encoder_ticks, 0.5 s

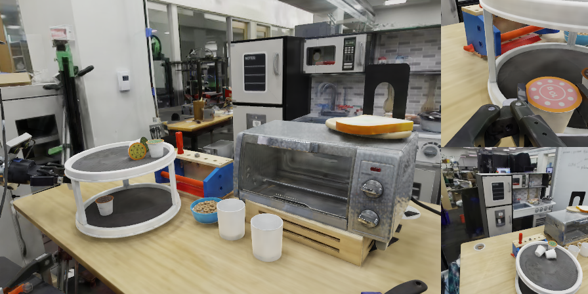R joints 62 68 9 -72 -69 79 -35, 440 435 114, 64 -74 -22, -75 -66 0, 49. Camera -31 -427 433, 81 52 -28, 53 -85 -5
2748,2821,2150,1231,1265,2952,1648,49

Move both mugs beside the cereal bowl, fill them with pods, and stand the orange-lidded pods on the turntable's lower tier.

2667,2948,2108,1435,1339,2890,1604,31
